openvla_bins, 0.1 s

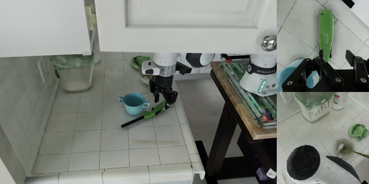R 103 51 1031, 0 79 62, 68 45 -58, 58. Camera 740, 0 -78 -62

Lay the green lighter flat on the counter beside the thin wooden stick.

125 131 134 128 129 129 166
